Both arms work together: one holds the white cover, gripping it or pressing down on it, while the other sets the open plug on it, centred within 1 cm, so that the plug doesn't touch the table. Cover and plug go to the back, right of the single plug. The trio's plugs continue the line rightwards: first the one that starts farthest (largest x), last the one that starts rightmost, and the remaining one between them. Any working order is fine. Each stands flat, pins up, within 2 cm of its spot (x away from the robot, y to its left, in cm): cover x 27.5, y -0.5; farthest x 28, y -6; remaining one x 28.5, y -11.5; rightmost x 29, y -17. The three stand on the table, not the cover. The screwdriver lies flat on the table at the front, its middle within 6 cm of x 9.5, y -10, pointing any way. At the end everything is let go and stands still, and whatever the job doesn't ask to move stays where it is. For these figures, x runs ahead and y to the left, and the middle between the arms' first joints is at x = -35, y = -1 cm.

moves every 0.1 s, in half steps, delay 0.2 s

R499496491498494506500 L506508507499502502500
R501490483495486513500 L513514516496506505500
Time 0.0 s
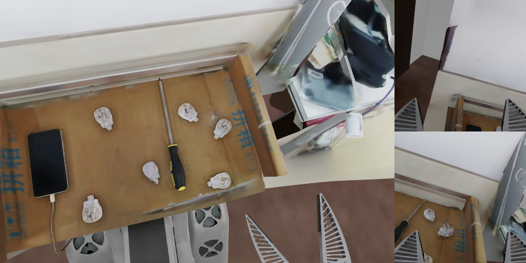C574 R555598238486536592591467526119e544560079 L409557213483536592592473528119e423573074

R503486482494484515500e551530502 L516514518495508507500e479476489
R498484488494486515500e567540507 L512514518497506507500e482470481
R489490491493482512500 L519522517496508505500
R490488493492484514500 L519520517496508505500
R488488502491484516500e566560539 L515518517495506507500e473470491
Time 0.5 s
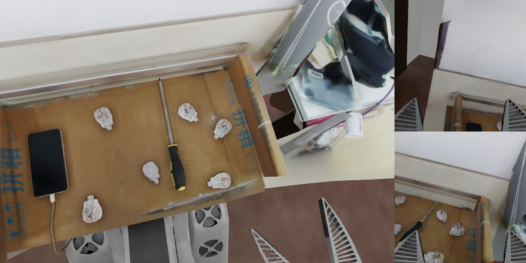C574 R555596234470539587589480540119e554567082 L412561218486538592595478523119e419570073

R485488509493484517500e584564549 L515514517495506507500e470462489
R483494510492482514500 L522520516496508505500
R480496516490482513500 L517518516496508505500
R479496524490484513500 L515514517496506505500e471474503
R478494526491484511500 L510512517498506506500e469468502
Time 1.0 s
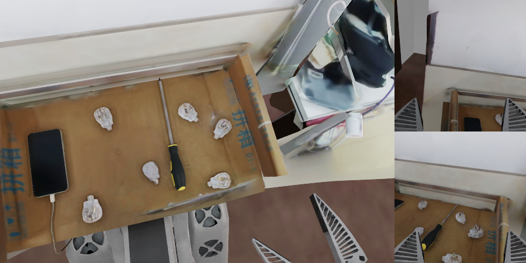C574 R552595235452541578584497554119e569581094 L416566222490541591597483518119e413565074

R485494520492488508500 L513512510497506503500
R486498522494492504500 L508510506
R484502523494492504500 L508510508497502503500
R479502524492490503500 L505508509
R479500524492490503500e549512564 L505508509498504504500
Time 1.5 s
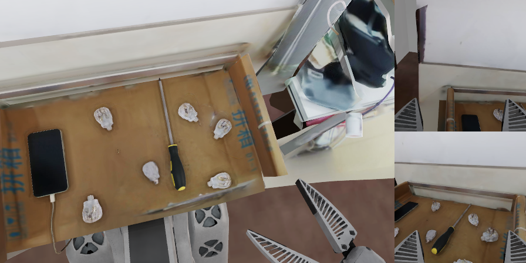C574 R548595240443543570579506561119e581591112 L419568225492542590598486515119e408561076

R476500525492490503500e545508563 L505508509
R481504524492492503500 L507508509497504503500e479476504
R489500517495494502500 L504502506e478470500
R489502517496494498500 L502506505
R481504518494494498500 L504508506499502502500
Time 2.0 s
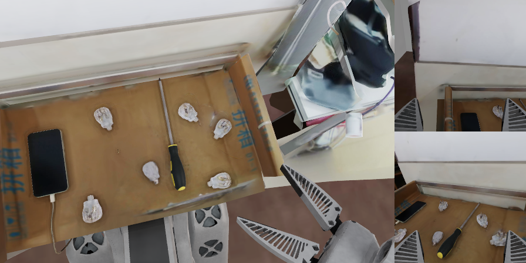C574 R544596246437546562574512566119e590593127 L420570227494544590599489512119e404559078

R482504523493494497500 L506506507
R481504524493494497500e537492557 L508506508498502504500e482478506
R483504525494492498500e536488554 L505504509498502504500e478472506
R487508525493492495500 L508510508497504503500
R484506523493494495500 L506510507
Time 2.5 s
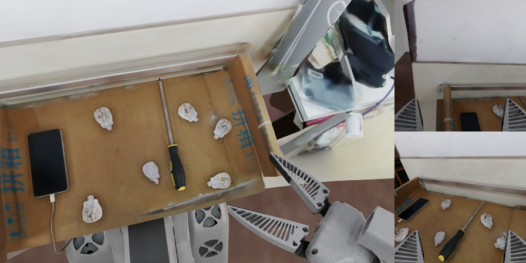C574 R539598251434552555570515570119e597593140 L422572229495545589599491511119e400555079

R488500519497496497500 L504506506
R492498514497496497500e521486528 L509506510497504503500e479478513
R492502509e524484525 L511510515496506505500e468468523
R495506511497498497500 L516518518496508505500
R491506511497496497500 L518518519496508505500
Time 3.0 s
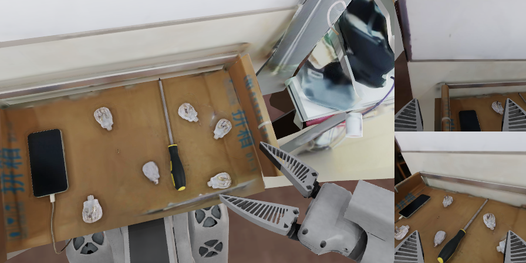C574 R537599255434555551568516571119e601591150 L424574231496547588599493508119e396551083

R491504511496496494500 L518514519496506505500
R491502511496496494500 L514510519496506505500e467462536
R489502515497496492500e530472537 L516510520496506505500e468456534
R489506517495496491500 L516516518493506506500
R492506518496496490500 L516518518493506506500
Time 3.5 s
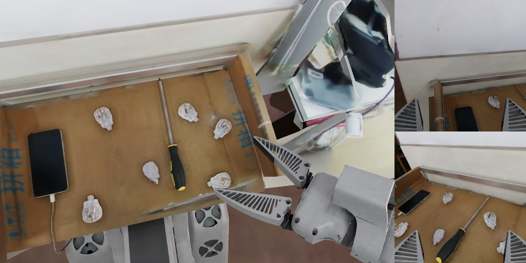C574 R534600257435560547566515573119e605587158 L429578236500550587600497502119e389545091

R492504518497496488500 L518514519496508505500
R493506517497494486500 L518512519496508505500
R496504520497494486500 L516512520496508505500e482460538
R493502517497496486500e530442552 L517512520494508504500e483458541
R495500517499496482500e529436556 L519518517492508503500
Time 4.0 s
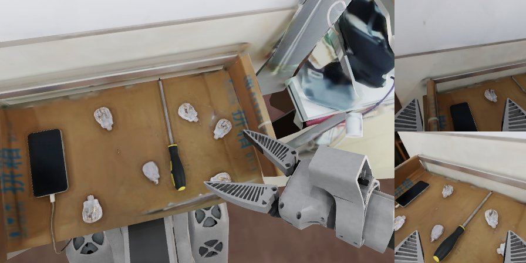C574 R530603260439568540564512576119e612577169 L433581240503554584600501495119e383537100

R496498520499496482500 L517512516494506504500
R498492519501498483500 L518510519496506505500
R498492514499498482500e514436554 L518512519494508504500
R499494513501498483500e512438549 L517512516495508502500
R503482523504500484500 L517512516495508502500
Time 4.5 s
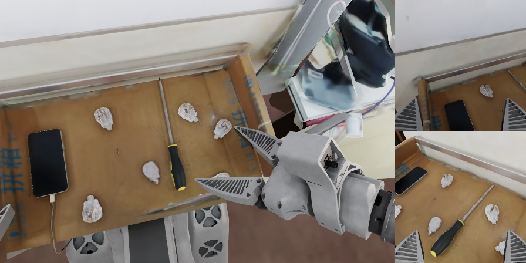C574 R527606261449579534562506578119e616564183 L438586244507560580599504488119e380527111

R497486512503500484500 L518512519495510502500
R500486511502500486500e501454538 L515510515495508502500
R503482514503500488500e500456535 L513510514495508502500
R502482512504502486500 L518514514493510501500
R499484508504502491500 L513510510495506502500
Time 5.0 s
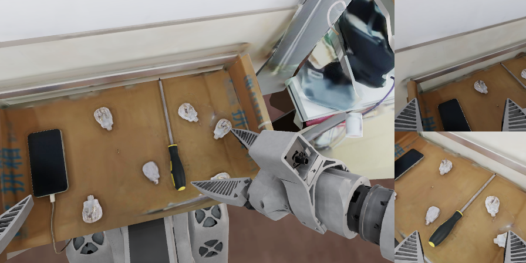C574 R527606261459585533562499579119e616554192 L441589247512564576598505481119e379522119

R498484506503502493500 L511510509495508502500
R497496492498504488500e498458525 L514514513493512501500e498502530
R496488494501510487500e502448527 L513512516493512501500
R501466509507514488500 L513482531499514502500
R500472504506514492500 L510472537503514503500
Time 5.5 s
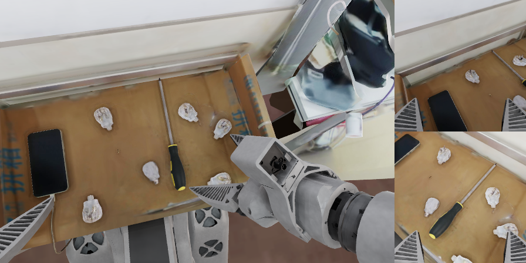C574 R527607258470590532564494576119e614547198 L445598247518571568596502473119e379519126

R496480498503514497500 L507472535503514503500
R496488494501516498500e515450500 L506478533503512503500e495514528
R501486498503516499500e519438497 L505482528503512503500e492540529
R497466516507510503500 L508478523504508500500
R497472512505510504500 L512494512499506497500
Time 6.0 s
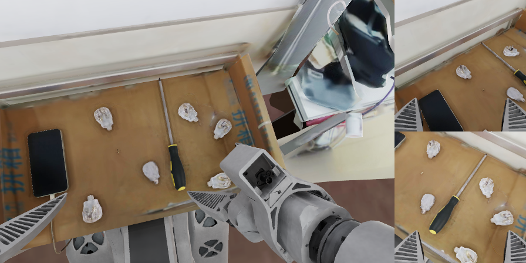C574 R527605256480591536574490567119e616538200 L448598252525573564592503461119e378524135

R501492498501512503500 L511510505496508500500e499556528
R500488500503514503500 L511502511499508502500e501558529
R499484506503508503500 L510502507
R498482510503508503500 L509504504498504499500
R499494502501510503500 L507508505497506501500
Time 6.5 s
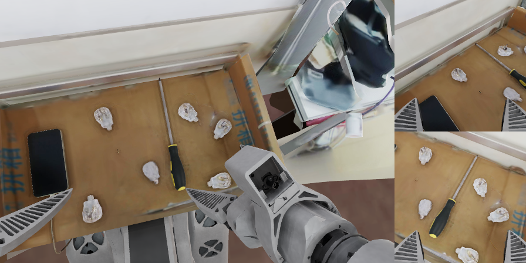C574 R527603255481590539579491560119e618531199 L451600253528574561590502456119e378533139

R499490502503510503500 L508504506497506501500
R499486506503510503500 L508502506
R500490504501508503500 L507502505500504500500
R498488506503506503500 L506504502
R499494502501506503500 L506506501497502501500
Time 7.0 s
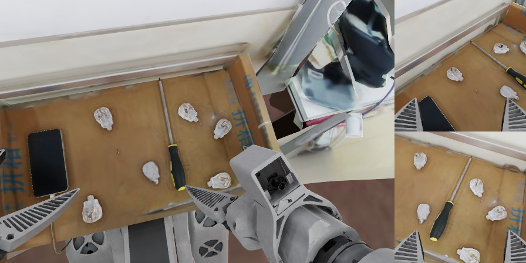C574 R527603255482590540584493554119e619527198 L452602254530576558588502453119e378535143

R502496501501508503500 L506504502497502501500e501490513
R500492504501508503500 L505498504e500486511
R499492506503506503500 L501496507500502500500
R498494504 L503500503
R500498500501504503500 L504500502
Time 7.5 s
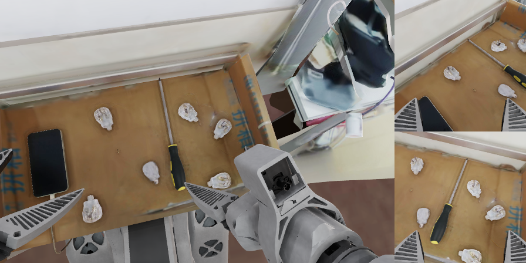C574 R527602255482589542587495549119e620524196 L454603254531577556587501451119e378534145

R502498501499506502500e502482496 L504502502499502502500
Re502478496 L504504502e499488508
R495482513506504502500 L503500503e499486506
R497490507503506503500 L499494506500500500500
L501500503
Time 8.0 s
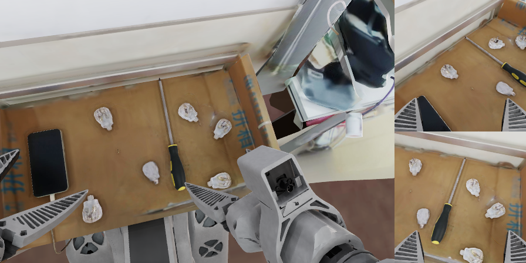C574 R527602255482589542589496546119e621522196 L455604254531578555586501450119e379534147

R502500501501504503500e502482494 L504502502500502500500
R501500498501506503500e502478494 L504504500
R494480515506504502500 L505506498497502501500
R497490507 L505506498e499488508
Le499484502
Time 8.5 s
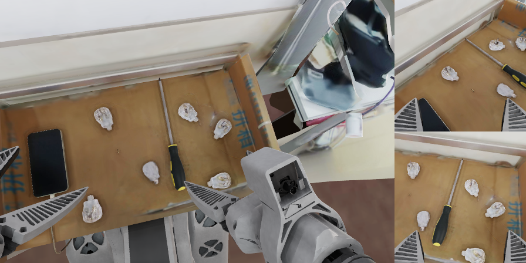C574 R527602255482588543590497543119e622520195 L455605254531578554586501449119e379533148

L498488506
L502496501
hold
hold
hold
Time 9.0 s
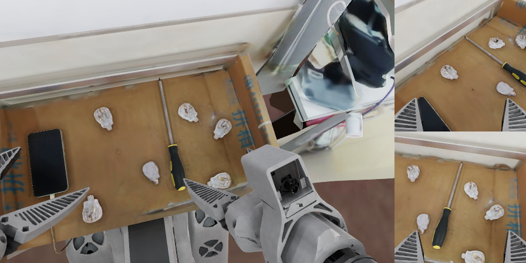C574 R527602255482588544591497542119e621520196 L456605254531579553586501449119e379532149

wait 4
R496518524498492499483
R490536548496484498483
R493546558494480498493
R495530537496486498500
R498530536497488497483
R490538548497482497483e473494534
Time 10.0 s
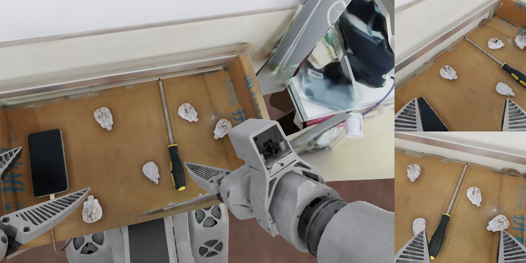C574 R525608264478589539586498551100e617519200 L456605254531579553586501449119e379532149

R491546557497480497493
R498534536497486497500
R497534533497486497483
R490538548497480497483
R492544551495480496492
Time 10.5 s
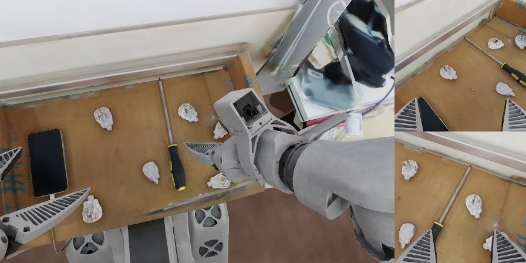C574 R523616276474590534578498563072e611519208 L456605254531579553586501449119e379532149

R494534534497488497500
R495528526497490497483
R495526528497488497483
R497522527499490497493
R496520520498492499500
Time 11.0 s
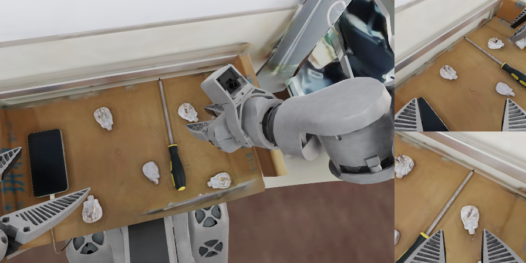C574 R522624287473592529569498572044e603521214 L456605254531579553586501449119e379532149

R497516516498492499500
R499514513499494497500
R501512509
R501512507498496499500e491516505
R501512507e491516505
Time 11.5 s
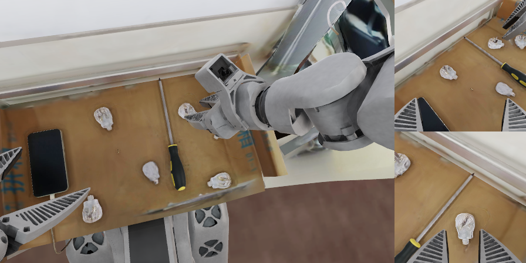C574 R520627291472592527565498576045e598522217 L456605254531579553586501449119e379532149

R503514503498498499500
R502512505499496497500
R502510505
R504508502
R504506500
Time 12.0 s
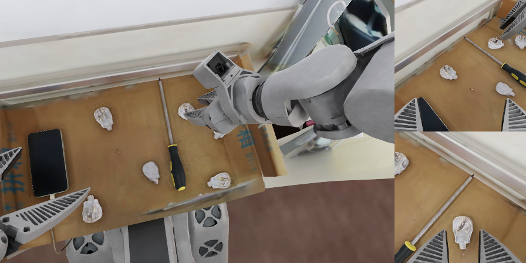C574 R520629293471592526563498578045e597524218 L456605254531579553586501449119e379532149

R504504500
R505504498
R505506498
R503504497
R503502499
hold
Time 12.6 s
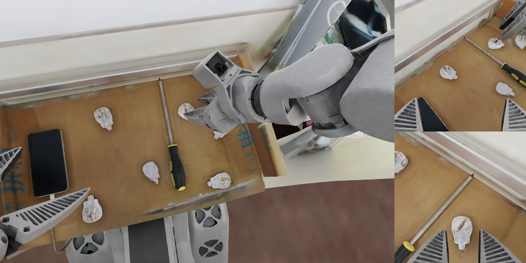C574 R520629293471592526563498578045e596524219 L456605254531579553586501449119e379532149

hold
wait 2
R494520504
R487540510
R478550510
R478550510
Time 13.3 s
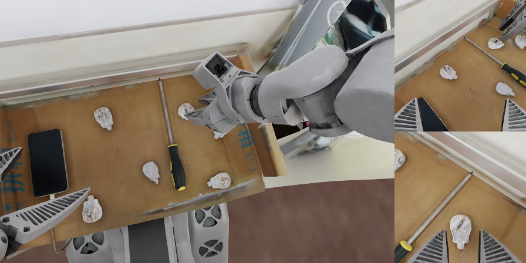C574 R520633294472593525563498578045e595526219 L456605254531579553586501449119e379532149

R484532506
R490520504
R489516506
R491512505
R493508501
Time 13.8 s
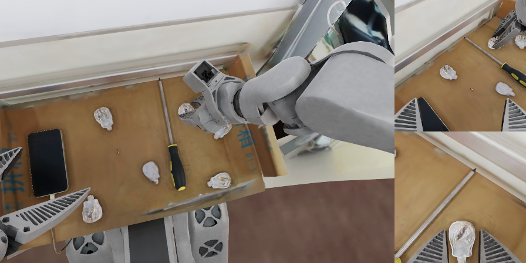C574 R517641296472593525563498578045e591530221 L456605254531579553586501449119e379532149

R495502502
R497500503
R497498503500500500495
R497498503500500500495
R497500501500500500493
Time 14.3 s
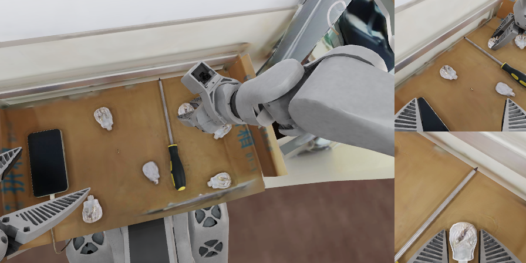C574 R517642296472593525563498578043e590531221 L456605254531579553586501449119e379532149

R499500502500500500493
R499500502500500500493
R499500502500500500493
R498500499500500500495
R500500500500500500495
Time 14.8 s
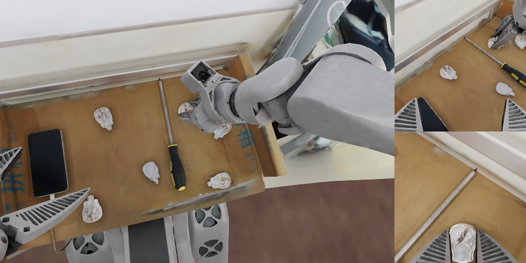C574 R517642296472593525563498578035e589531221 L456605254531579553586501449119e379532149

R500470500500500500507
R500440500
R498450504e510490498
R497476507e505504498
R508504497
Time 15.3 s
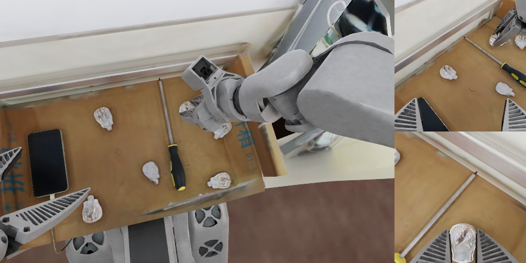C574 R515634296471592525562498578035e590529221 L456605254531579553586501449119e379532149

R505502498
hold
hold
hold
hold
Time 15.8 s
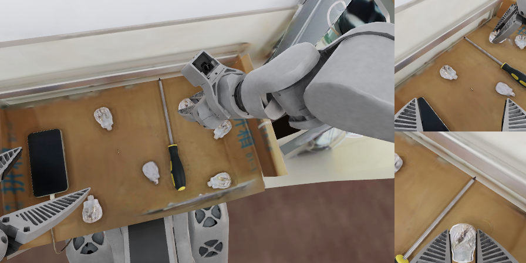C574 R516635296472593525563498578035e589529222 L456605254531579553586501449119e379532149

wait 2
R469500502500510500500
R438500502500518500500
R437502495499514502500
R440504494499514502500
R436502497499516502500
R435502499499514502500
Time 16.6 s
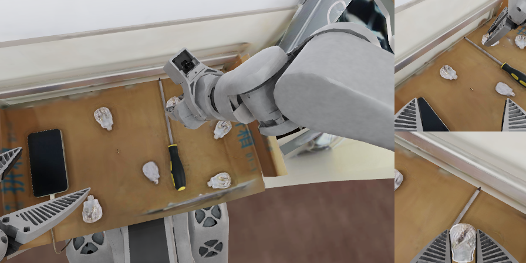C574 R506635296476593529572497570035e583532224 L456605254531579553586501449119e379532149

R461502499500506500500e470520505
R470510498499504502500e476522501
R480524496498506499500
R473520497499508502500
R472512499499506502500
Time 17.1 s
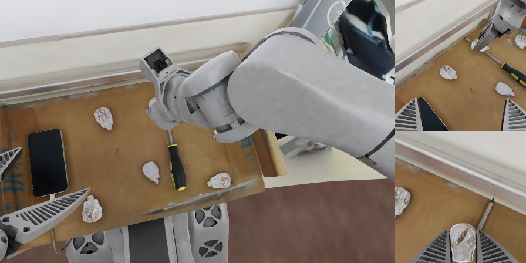C574 R497637296479593530577497564036e575536225 L456605254531579553586501449119e379532149

R478510500
R481506498499502502500
R488506497
R491508501
R493508501
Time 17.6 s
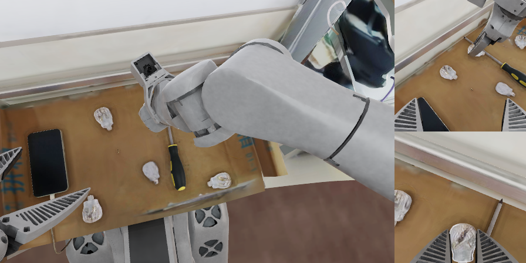C574 R494640296479593531578497562036e572538225 L456605254531579553586501449119e379532149

R493508501
R495508502
R496508500
R497506501502502501514
R497502501502502501511
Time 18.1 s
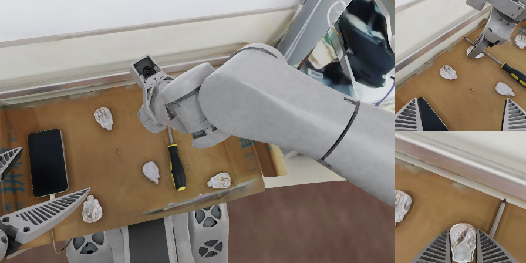C574 R493641296479593531579498562036e571539225 L456605254531579553586501449119e379532149

R498502499499500502506
hold
hold
hold
hold
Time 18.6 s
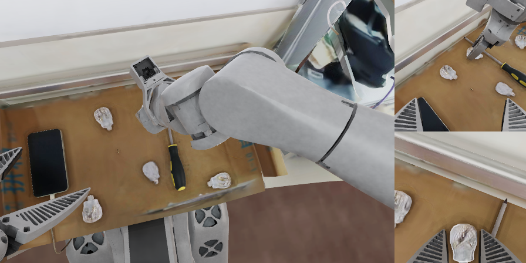C574 R493642296478593531579498562046e573539225 L456605254531579553586501449119e379532149

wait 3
R508464491
R518430479
R525422461500506500500
R531432448500514500500
R529462441500520500500
R528486440500524500500
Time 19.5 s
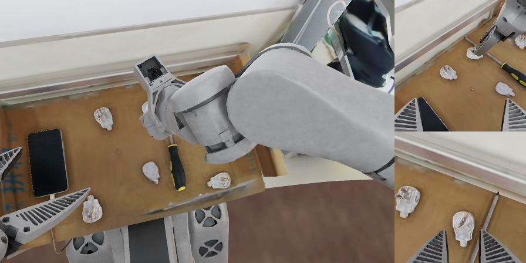C574 R497630288481593531582498558046e581535224 L456605254531579553586501449119e379532149

R525500437497524501500
R526506433496524500500
R529508432496524498500
R525508435498522499500
R517506455497514501500e519466497
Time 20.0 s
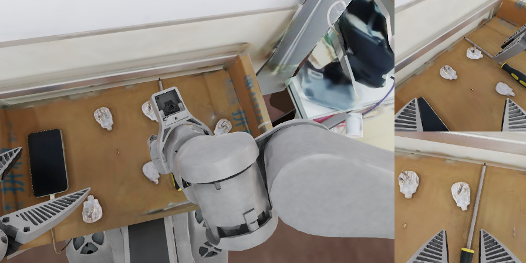C574 R505629271489593534593497537046e592533220 L456605254531579553586501449119e379532149

R508488477501510503500
R508490475502512501500
R511498468498512499500e503458503
R503488482500508500500
R499488487502506501500
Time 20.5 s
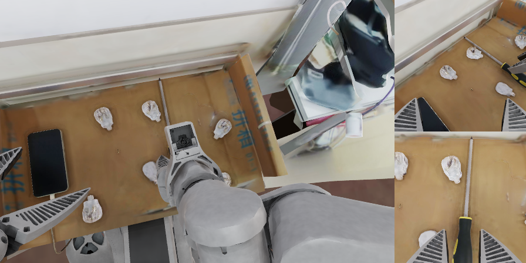C574 R509631262493594534596497527046e596529218 L456605254531579553586501449119e379532149

R505498483500506500500
R502498486
R503498488498504499500e493464506
R504498486e491458507
R495488496502502501500
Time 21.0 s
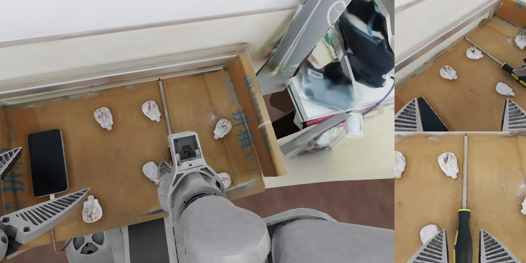C574 R510631258495594533597497523046e596524219 L456605254531579553586501449119e379532149

R499494491501504503500
R503500488e492468503
R504500495e489466506
R491486505
R496494498
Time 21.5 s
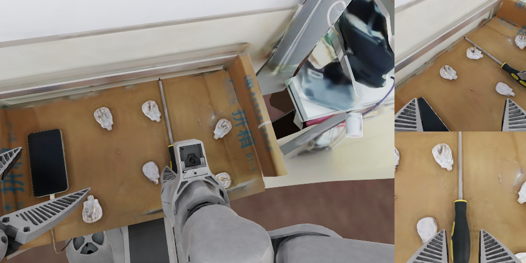C574 R510630258495594535598498521046e595518219 L456605254531579553586501449119e379532149

R500500496
R500500496
hold
hold
hold
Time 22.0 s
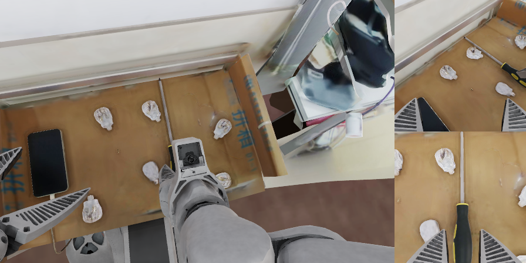C574 R510630257494594534598498520046e594516220 L456605254531579553586501449119e379532149

hold
R499520506
R498540514
R499550517e470502514
R497552516e465496516
R492530518
R495522513
